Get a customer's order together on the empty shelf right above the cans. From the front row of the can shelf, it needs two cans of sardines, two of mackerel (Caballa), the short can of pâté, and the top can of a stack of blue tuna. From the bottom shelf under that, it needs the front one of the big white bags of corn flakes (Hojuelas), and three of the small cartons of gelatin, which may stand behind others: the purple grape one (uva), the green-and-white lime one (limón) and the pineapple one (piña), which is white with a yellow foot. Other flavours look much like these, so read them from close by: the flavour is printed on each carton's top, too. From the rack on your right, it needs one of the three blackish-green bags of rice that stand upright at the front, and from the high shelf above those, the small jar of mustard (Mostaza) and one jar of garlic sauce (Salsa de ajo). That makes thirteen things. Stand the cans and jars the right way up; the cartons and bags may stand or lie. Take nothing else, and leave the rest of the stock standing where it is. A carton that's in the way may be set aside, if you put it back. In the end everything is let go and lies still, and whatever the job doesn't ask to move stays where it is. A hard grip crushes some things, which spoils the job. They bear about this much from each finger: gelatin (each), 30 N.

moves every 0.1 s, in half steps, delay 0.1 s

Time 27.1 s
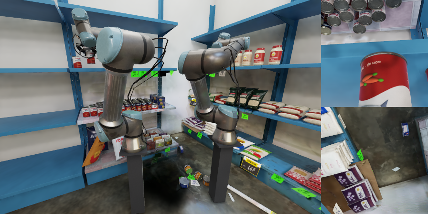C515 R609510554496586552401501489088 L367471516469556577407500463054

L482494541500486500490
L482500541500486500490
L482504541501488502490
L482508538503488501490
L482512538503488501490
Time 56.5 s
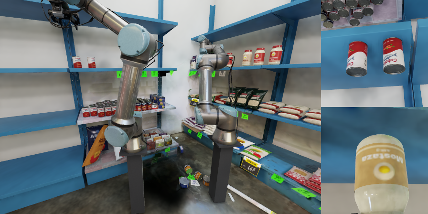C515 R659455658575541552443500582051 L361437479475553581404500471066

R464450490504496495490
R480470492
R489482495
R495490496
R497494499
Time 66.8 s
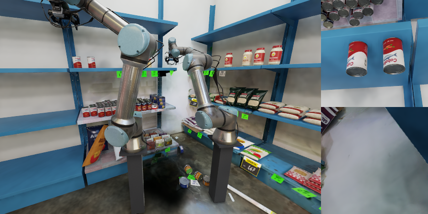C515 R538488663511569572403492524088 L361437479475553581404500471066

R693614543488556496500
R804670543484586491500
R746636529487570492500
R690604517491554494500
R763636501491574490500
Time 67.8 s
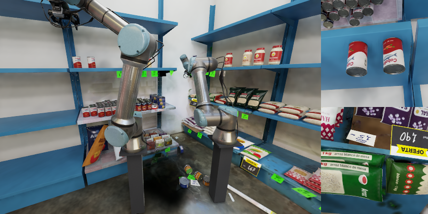C515 R610525668558571539441504581088 L361437479475553581404500471066

R689586455497552485500
R768618418496572476500
R709592431497556481500
R759610398497570473500
R695582417495554479500
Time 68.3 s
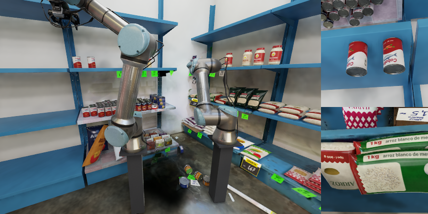C515 R639539660572566519467509594088 L361437479475553581404500471066

R727592390495562472500
R734594371496564469500
R688574393497550473500
R681570385497548473500
R651558396496540476500
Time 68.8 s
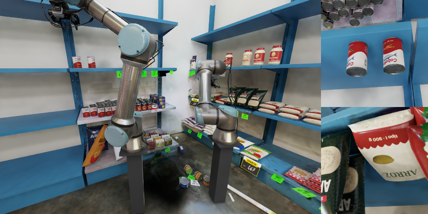C515 R673552644583555493499513599088 L361437479475553581404500471066

R621546414497532481500
R584532439497522485500
R549520462499514491500
R527512479499508496500
R512506489
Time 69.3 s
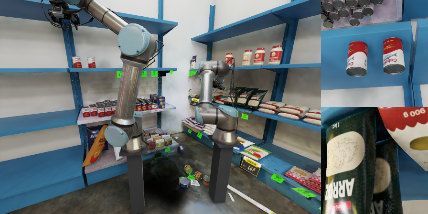C515 R689558633586547480515514598088 L361437479475553581404500471066

R506504494
R502502496
hold
hold
hold
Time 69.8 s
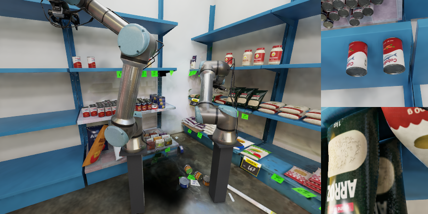C515 R690559632586547478517514597088 L361437479475553581404500471066

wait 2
R504498492501506497500
R512498485501512497500
R518498476502518496500
R523498473502522496500
R526500470504522495500
R528502469504522495500
R530504470502520496500
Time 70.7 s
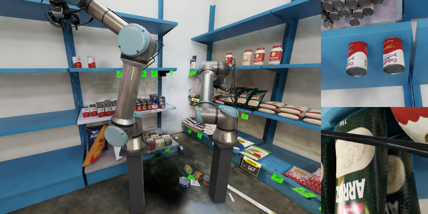C515 R693559628584546471526513596088 L361437479475553581404500471066

R531506472502520496500
R533508473502518496500
R533510473502516496500
R534512475501512497500
R535514477501510497500
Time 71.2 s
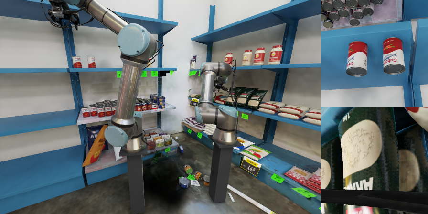C515 R697560624582544463535511593088 L361437479475553581404500471066

R534514479502508499500
R534516482502506499500
R529516485
R524514489
R508510490500502500460
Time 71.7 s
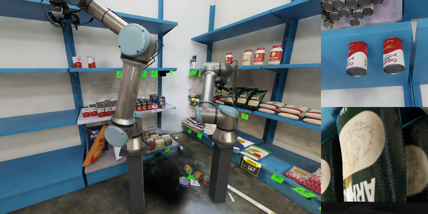C515 R702562621581544460539511591088 L361437479475553581404500471066

R496506491500500500460
R484504491500500500460
R477500491
R473496492502500499460
R470494491502500499460
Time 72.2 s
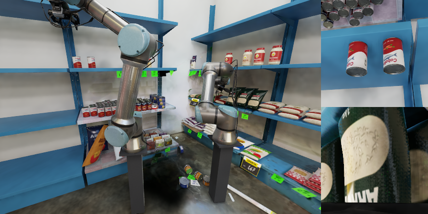C515 R702564619580544460540511591051 L361437479475553581404500471066

R469496490500500500460
R469496490500500500460
R466494489500500500460
R464490490500500500460
R459474489501498502463
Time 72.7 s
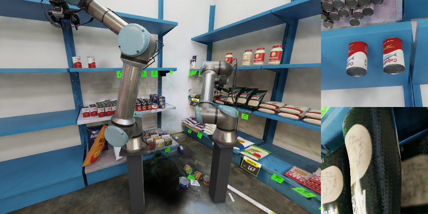C515 R698563618581543460540511591035 L361437479475553581404500471066

R453456491501498502467
R447430492504494502471
R441408494504492502474
R426392490506488501475
R411384485508484502476
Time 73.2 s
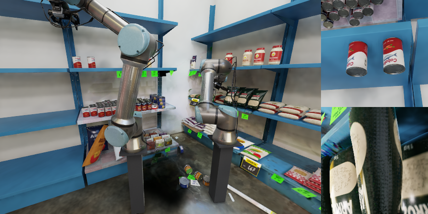C515 R691557616581545461538511592024 L361437479475553581404500471066

R407392483508482502477
R407404480508482502478
R431430486507486500490
R453452491506490501490
R472470495504494499490
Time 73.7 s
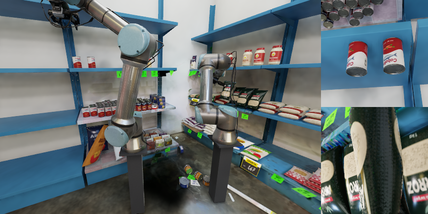C515 R678543614583547469530509595023 L361437479475553581404500471066

R486480497
R493486500
R496490501
R498492501
R498494501
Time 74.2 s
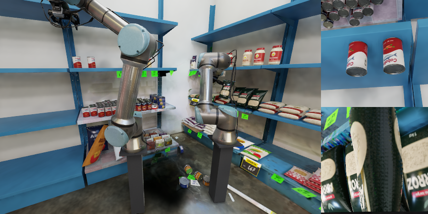C515 R676541613584547471528507596023 L361437479475553581404500471066

R500496500
hold
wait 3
R483488500499494503490
R464476497501488504490
R432450495501478509490
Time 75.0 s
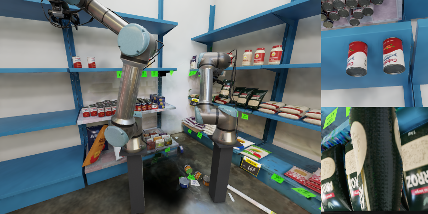C515 R675539613584547473527507596022 L361437479475553581404500471066

R405430494503468512490
R379410492503460515490
R363394493501454516490
R356382493501448516490
R387406494501458512490
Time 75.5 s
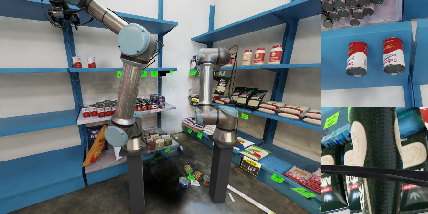C515 R659527613584553489509507599022 L361437479475553581404500471066

R388402496501456512490
R393390499499452510490
R390372502498446508490
R388354506497440502490
R414384505497452499490
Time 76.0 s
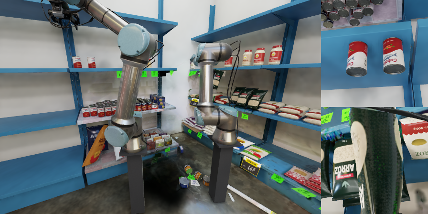C515 R642510612581557510483507598022 L361437479475553581404500471066

R415376507498450497490
R413368510498448494490
R405354513499442491490
R398342513499438488490
R420374510501450490490
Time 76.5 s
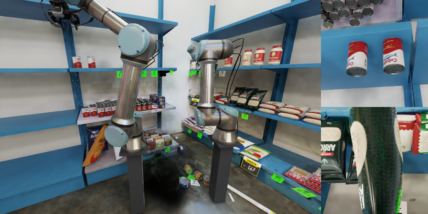C515 R630492613578556529460510591022 L361437479475553581404500471066

R419372511501450487490
R414366512501448487490
R405354513503442486490
R423382511502452489490
R423382511503452491490
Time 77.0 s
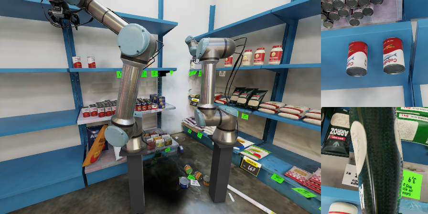C515 R617472615570551549437513576022 L361437479475553581404500471066

R425382510503452491490
R429390509503456491490
R433396509503460491490
R451424506503470493490
R467450505504480495490
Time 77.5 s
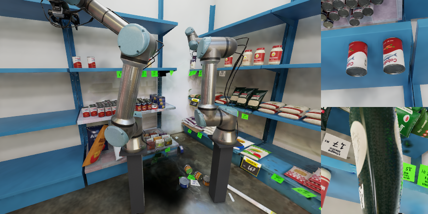C515 R607456617559547565422516560022 L361437479475553581404500471066

R481470503503490498490
R489484502502494499490
R494490502
R496494501
R498496501
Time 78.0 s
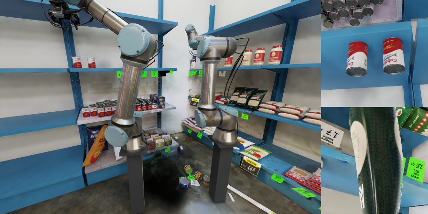C515 R604451617556546569418517555022 L361437479475553581404500471066

R498498501
hold
R461500524500490500490
R352502578503460501490
R197504637504422499490
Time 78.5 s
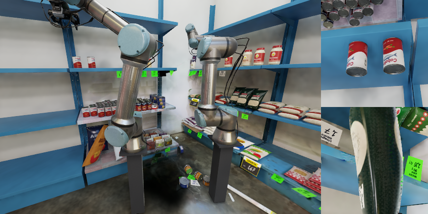C515 R602450618554546570417517553022 L361437479475553581404500471066

R216506626504426499490
R270506595504442499490
R175508594507422496490
R243508567505438497490
R293508550505450497490
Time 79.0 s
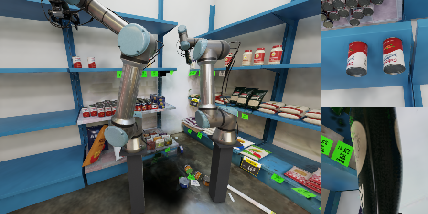C515 R563450634527543586404516522022 L361437479475553581404500471066

R195510541509430496490
R258508528508444497490
R173512513513426494490
R247512504509444496490
R264512493509448496490
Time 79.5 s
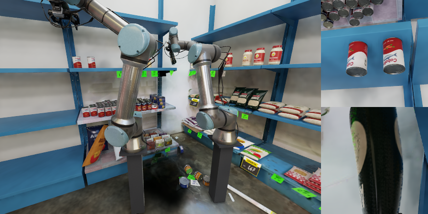C515 R523451640498539592402518491022 L361437479475553581404500471066

R339510493508464497490
R396508496503478498490
R443506498502488499490
R471506500502494499490
R487506502
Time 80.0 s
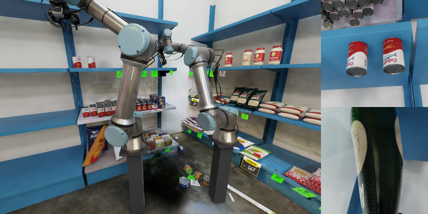C515 R499452639482536592406520474022 L361437479475553581404500471066

R494506502
R497506502
R499508503
R501506502
R501504502
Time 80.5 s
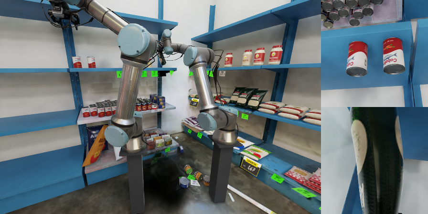C515 R498452639481535592406520473022 L361437479475553581404500471066

hold
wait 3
R499508498496500501490
R496518501494498502490
R493526500492496503490
R490532499491496504490
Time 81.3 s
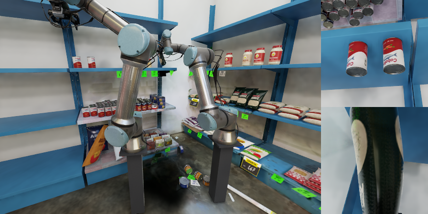C515 R497453640481537591406520472022 L361437479475553581404500471066

R491534501492496503490
R493530500492496503490
R494524499494498502490
R497518499
R499510498
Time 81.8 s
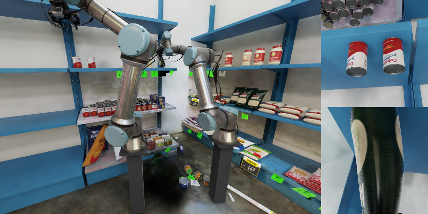C515 R496459640479540589406517470022 L361437479475553581404500471066

R499504498
R501500497500498500540
R501498497500498500540
R501498497500498500540
R499498498500500500540
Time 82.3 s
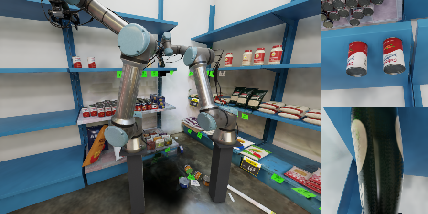C515 R496460640478541589406517469027 L361437479475553581404500471066

R500500500500500500540
R500502500500500500533
R500502500500500500519
R500502500500500500514
R500502500500500500511
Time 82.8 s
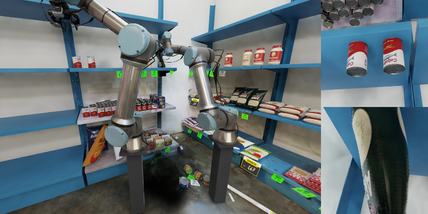C515 R496460640478541589406517469068 L361437479475553581404500471066

hold
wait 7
R505482482
R507464464
R507448442504498502500
R503440426506498506500
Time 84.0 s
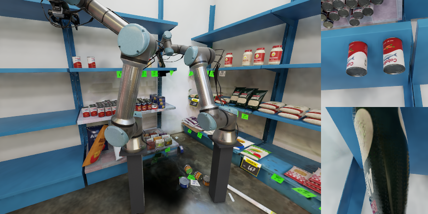C515 R496458638478541589406517469075 L361437479475553581404500471066

R498446429506498506500
R496454437506498506500
R494464448506498506500
R493470457505498504500
R493476464505498504500
